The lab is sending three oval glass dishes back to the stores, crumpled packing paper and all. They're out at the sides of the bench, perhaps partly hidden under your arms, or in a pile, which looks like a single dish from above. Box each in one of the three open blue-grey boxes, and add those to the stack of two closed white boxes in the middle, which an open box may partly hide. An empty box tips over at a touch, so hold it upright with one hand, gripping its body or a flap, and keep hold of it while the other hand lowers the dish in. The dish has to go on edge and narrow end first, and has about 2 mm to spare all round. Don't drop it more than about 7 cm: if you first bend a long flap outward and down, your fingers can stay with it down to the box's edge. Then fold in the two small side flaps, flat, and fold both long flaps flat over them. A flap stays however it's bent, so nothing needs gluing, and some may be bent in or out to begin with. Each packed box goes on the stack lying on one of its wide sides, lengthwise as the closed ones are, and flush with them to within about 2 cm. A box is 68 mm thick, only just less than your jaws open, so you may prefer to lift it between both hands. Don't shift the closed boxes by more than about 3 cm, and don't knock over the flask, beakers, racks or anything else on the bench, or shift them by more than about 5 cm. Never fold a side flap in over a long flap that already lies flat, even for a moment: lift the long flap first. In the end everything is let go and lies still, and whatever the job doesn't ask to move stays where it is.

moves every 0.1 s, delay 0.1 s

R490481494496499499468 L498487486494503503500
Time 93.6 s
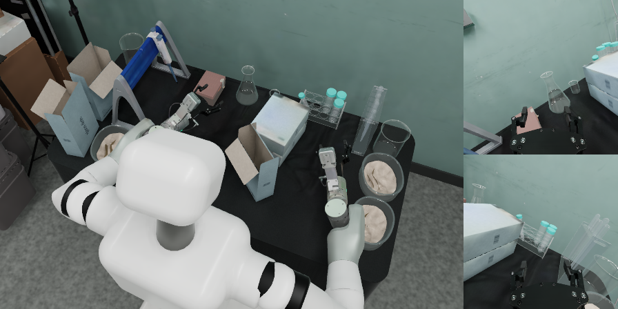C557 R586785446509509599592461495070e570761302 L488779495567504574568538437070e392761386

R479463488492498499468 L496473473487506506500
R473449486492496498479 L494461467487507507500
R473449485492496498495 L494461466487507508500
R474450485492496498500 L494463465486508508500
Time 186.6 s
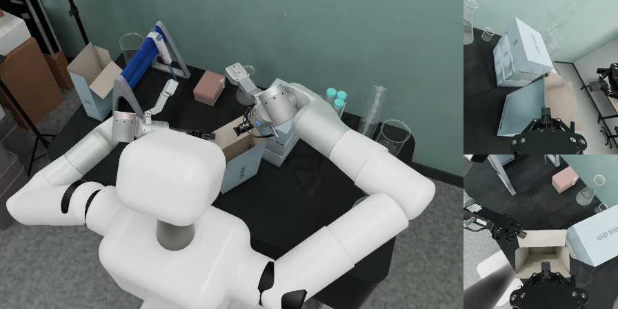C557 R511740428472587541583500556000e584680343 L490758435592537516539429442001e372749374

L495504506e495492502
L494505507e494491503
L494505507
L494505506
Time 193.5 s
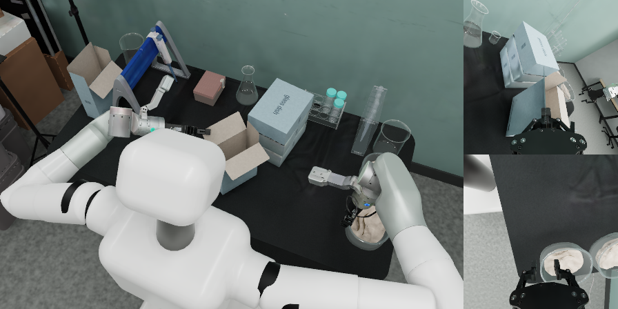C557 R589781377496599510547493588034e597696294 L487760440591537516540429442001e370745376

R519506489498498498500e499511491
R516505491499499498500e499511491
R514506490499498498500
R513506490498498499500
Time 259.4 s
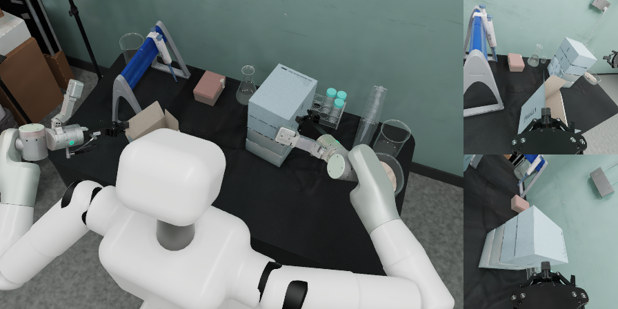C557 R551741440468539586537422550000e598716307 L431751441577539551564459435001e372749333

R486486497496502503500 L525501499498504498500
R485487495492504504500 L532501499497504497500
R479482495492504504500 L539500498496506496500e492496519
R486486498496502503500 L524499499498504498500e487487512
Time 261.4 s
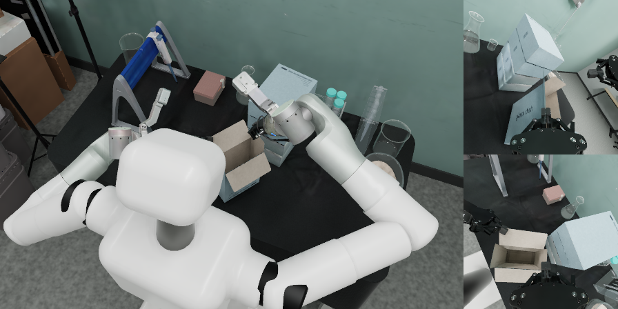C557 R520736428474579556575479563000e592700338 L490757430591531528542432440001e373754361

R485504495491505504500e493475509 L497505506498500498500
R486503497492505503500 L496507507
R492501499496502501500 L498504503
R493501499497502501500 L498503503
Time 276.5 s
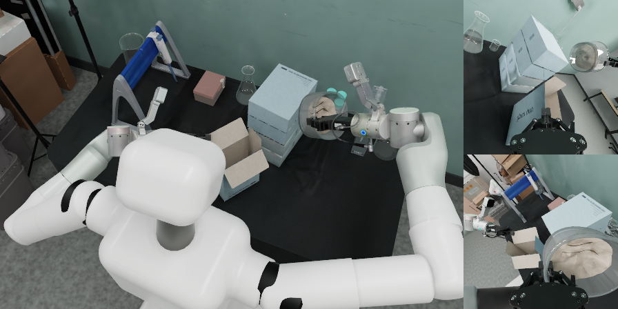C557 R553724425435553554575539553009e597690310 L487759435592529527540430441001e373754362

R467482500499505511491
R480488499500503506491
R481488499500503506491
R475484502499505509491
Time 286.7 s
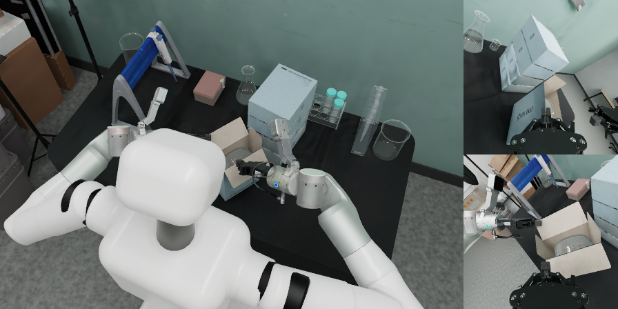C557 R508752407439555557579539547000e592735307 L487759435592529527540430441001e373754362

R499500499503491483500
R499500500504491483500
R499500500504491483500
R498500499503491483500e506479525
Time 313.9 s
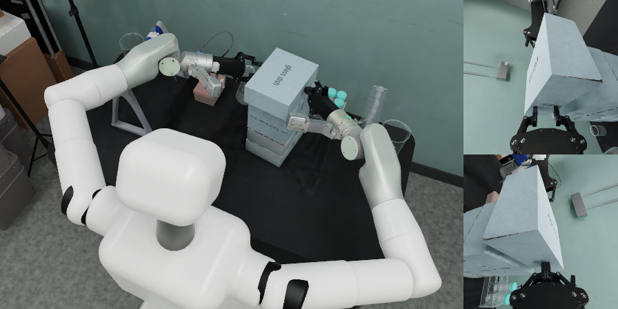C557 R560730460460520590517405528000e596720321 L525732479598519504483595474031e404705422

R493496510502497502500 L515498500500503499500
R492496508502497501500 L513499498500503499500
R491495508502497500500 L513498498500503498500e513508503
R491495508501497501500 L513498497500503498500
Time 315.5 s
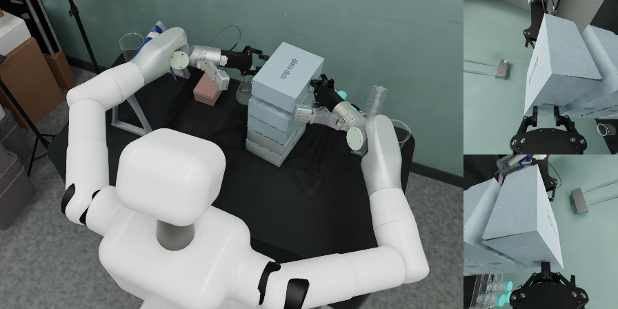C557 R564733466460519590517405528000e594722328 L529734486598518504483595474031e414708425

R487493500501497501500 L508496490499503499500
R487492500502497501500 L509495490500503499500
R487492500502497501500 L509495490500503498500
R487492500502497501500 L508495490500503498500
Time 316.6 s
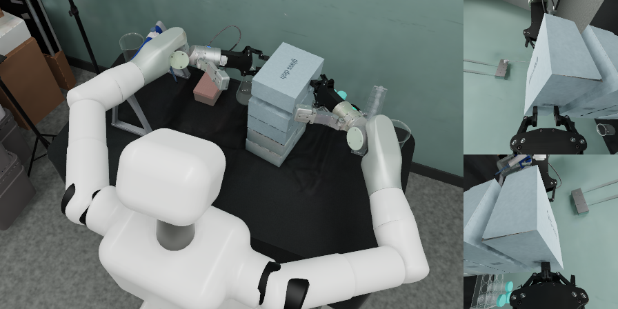C557 R564733466460519590517405528000e594722328 L529734486598519503483595474031e414708425

R487493500502497501500 L508496490500503499500
R487493500501497501500 L508496489500503499500
R487493500501497501500 L508496489500503499500
R487493500502497501500 L508495490500503499500
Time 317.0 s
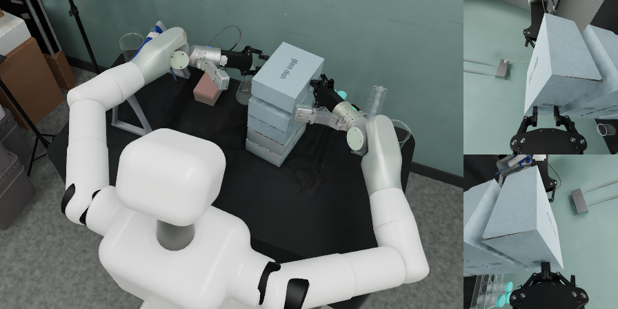C557 R564733466460519589517406528000e594722328 L529734486598519504483595474031e415708425

R487493500502497501500 L508495490500503499500
R487493500502497501500 L508495489500503498500
R487493500501497500500 L508496489499503498500
R487493500 L508496489499503499500
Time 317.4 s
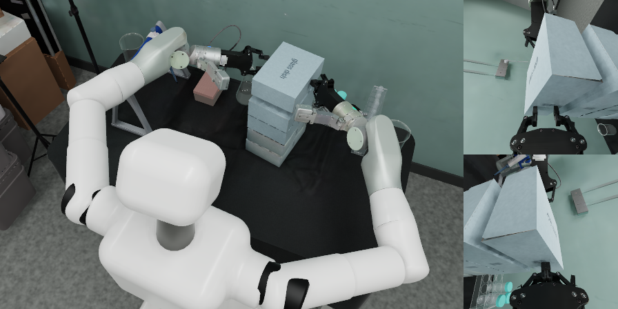C557 R564733466460519589517406528000e594722328 L529734486598519504483595474031e415708425

R487493500502497501500 L508495490500503499500
R487493500502497501500 L508495490500503499500
R487493500502497501500 L508495490500503499500
R487493500501497501500 L508496490500503498500
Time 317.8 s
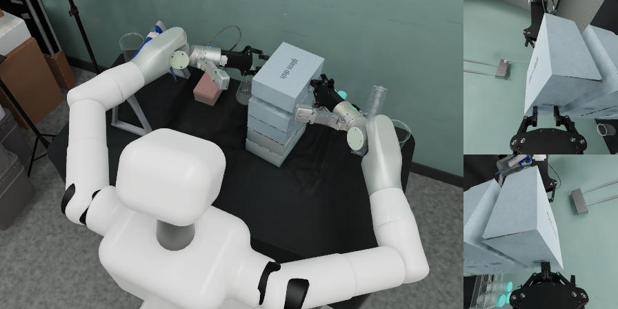C557 R564732466460519590517405528000e594722328 L529734486598519504483595474031e415708425

R487493500501497501500 L508496490500503498500
R487493500502497501500 L508496490500503499500
R487493500502498501500 L508495490500503499500
R487493500502498501500 L508495490500503499500
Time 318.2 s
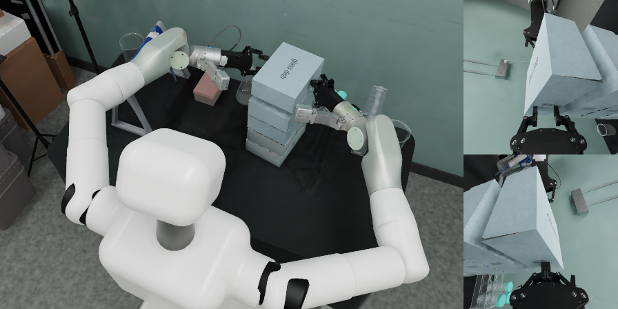C557 R564733466460519590517406528000e594722328 L529734486598519504483595474031e415708425

R487493500502497501500 L508495490500503499500
R487493500502497500500 L508495490500503499500
R487493500501497500500 L508495490499503498500
R487492500501497501500 L508495490499503498500
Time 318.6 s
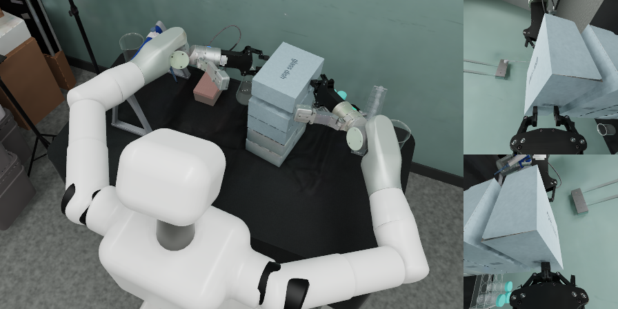C557 R564733466460519590517405528000e594722328 L529734486598519503483595474031e415708425

R487492500502497501500 L508496490
R487493500502497501500 L509496490
R487493500502497501500 L509496490
R487494500501497501500 L508496490
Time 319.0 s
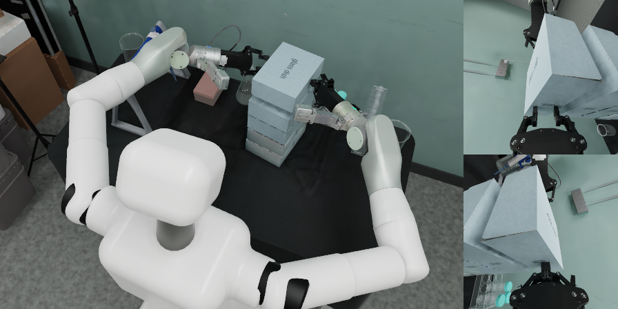C557 R564732466460519590517405528000e594722327 L529734486598518503483595474031e415708425

R487494500501497501500 L508496490
R486498499502497501500 L507500489
R485501499502497501500 L507502489501503499500
R485502499502497501500 L506504489501503499500
R485502499502497501500 L506504489
R485502499501497501500 L506504489499503499500
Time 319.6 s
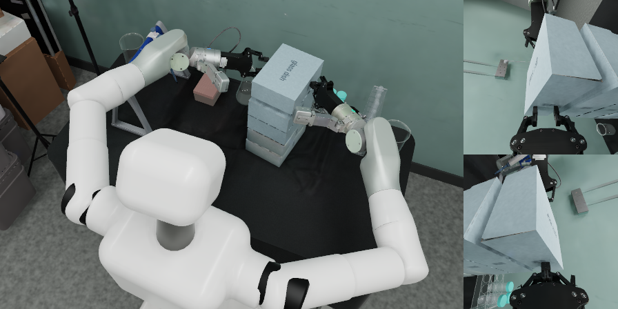C557 R563735466460518590517405527000e593723327 L529736486598518504483595475031e415709425

R485499499501497501500 L507502489499503499500
R486499499501497501500 L507502489500503499500
R486500500501497501500 L507503490500503499500
R486499500502497501500 L507502490499503499500
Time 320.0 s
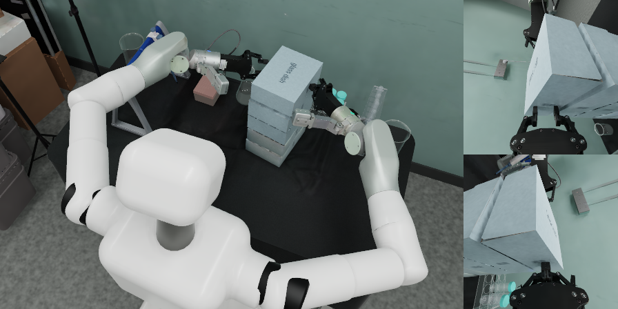C557 R563737466460519590517405527000e593723327 L529738486598519504483595475031e414710425

R486496500502497501500 L508499490
R487495500501497501500 L508498490
R487495500501497501500 L508498490
R487495500501497501500 L508498490
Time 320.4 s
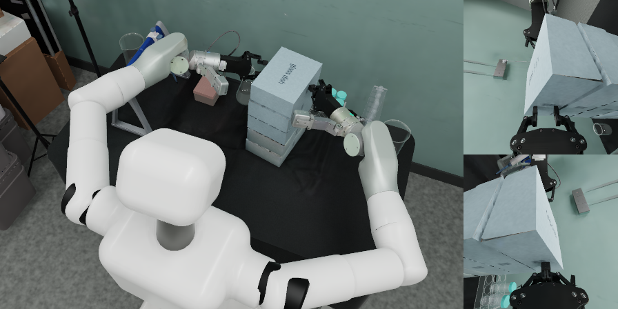C557 R563737466460518590518405527000e593724327 L529739486598518503483595474031e415710425

R487495500501497501500 L508498490
R487494500501497501500 L508497490
R487494500501497501500 L508497490
R487495500501497501500 L508498490
R487495500501497501500 L508498490
R487495500501497501500 L508498490
R487495500501497501500 L508498490
R487494500501497501500 L508497490
R490495498501497501500 L505498492
R493497496 L502500494
R497498495 L500500495
R501498494 L498501497
R505493486501500500540 L488496497500501499539
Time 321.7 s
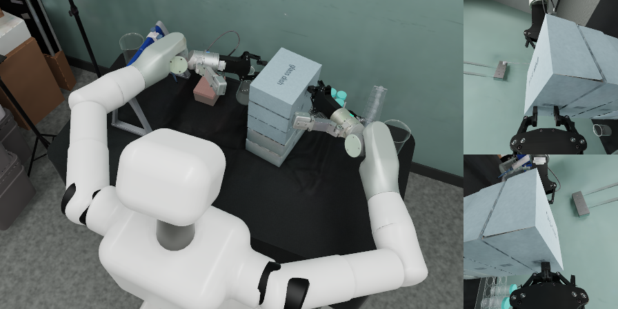C557 R562737464457517589517405527000e594723325 L528738485598518501483595475031e413710424

R508489477501500500540 L478492497500500500539
R510490473500501500540 L472492496500500500527
R509494475500501500540 L475493495500500500508
R505497481500500500529 L482497496
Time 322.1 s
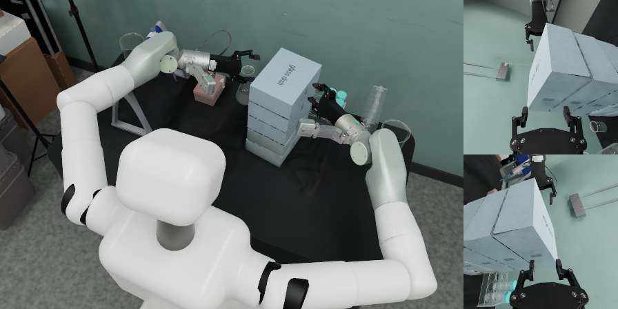C557 R564734454457517589517405526059e596721317 L518736482599517500484595474070e406709423

R503500485500500500516 L486501495
R500501487 L488504493
R500502488 L490504494
R500502490 L492504495
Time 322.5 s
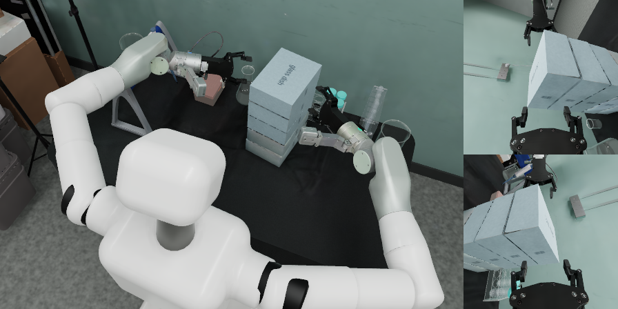C557 R564735450457516589517405526069e597720312 L514736480599517500484595475070e401708421

R501502491 L493505496
R501502492 L493505496
R501502492 L493504497
R501502492 L493504497
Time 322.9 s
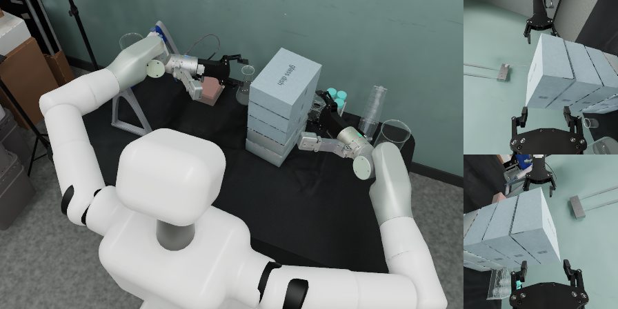C557 R563735447457516589518405526069e597720309 L512737478599517500484595475070e398708420

R501501494 L494504498e493505497
R501501497 L497503499e495505498
hold
hold
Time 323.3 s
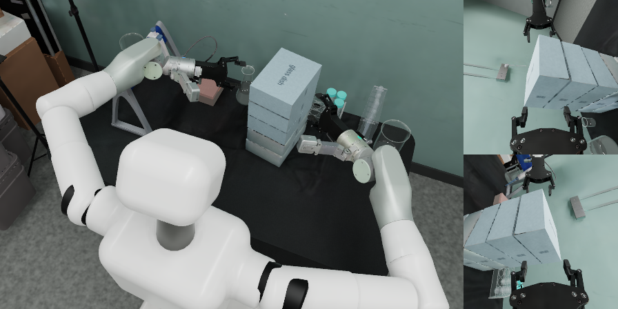C557 R563736445457516589517405526069e597720308 L511737477599517500483595475070e396709419

hold
hold
hold
hold
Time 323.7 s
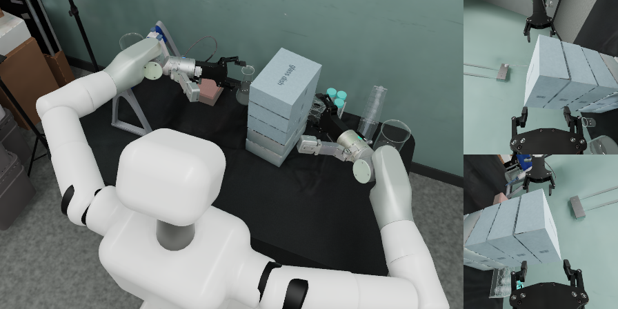C557 R563736445457516589517405526069e597720307 L511738477599517500483595475070e396709419

hold
hold
hold
hold
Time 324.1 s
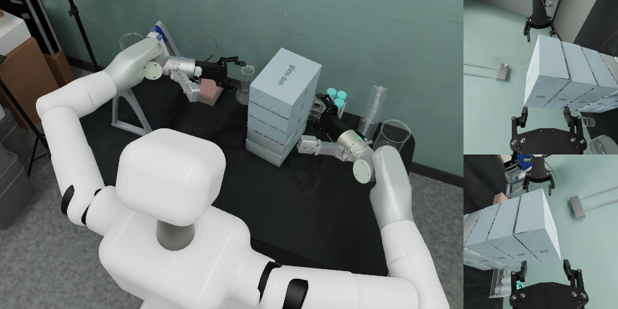C557 R563736445457516589517405526069e597720307 L511738478598517500483595475070e396709419

hold
hold
hold
hold
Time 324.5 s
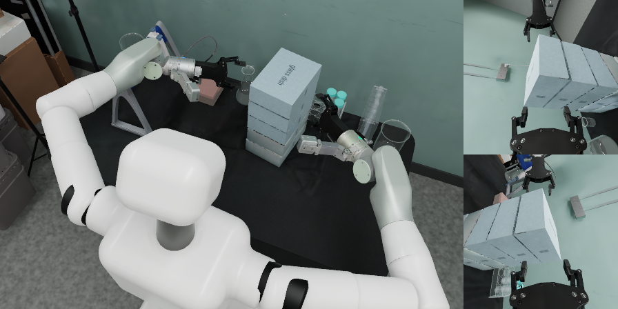C557 R564736445457516589517405526069e597720307 L511738478598517500483595475070e396709419

done
